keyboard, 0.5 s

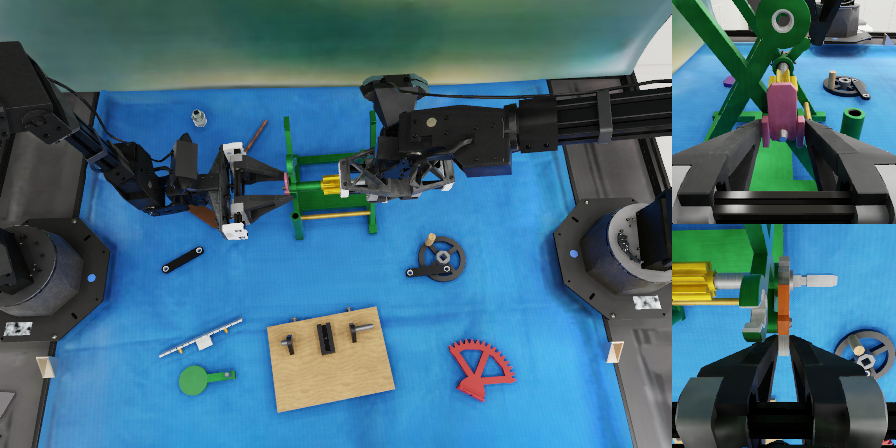R 75 644 299, -3 99 15, 100 2 8, 7. L -84 681 326, 100 -1 8, 8 0 -100, 30. Camera 771, 0 93 36, 100 0 0

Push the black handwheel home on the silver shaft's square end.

R> a2 w1 j1 z19 L> x7
